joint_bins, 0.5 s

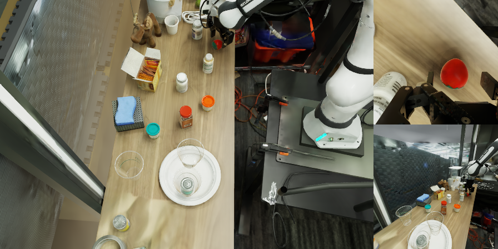R joints -47 20 16 -128 -9 146 -75, 470 -277 46, 0 1 -100, -77 64 1, 67. Camera 406 638 1105, 9 -42 -90, -98 -22 0

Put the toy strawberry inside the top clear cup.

129 128 127 128 129 128 128 204
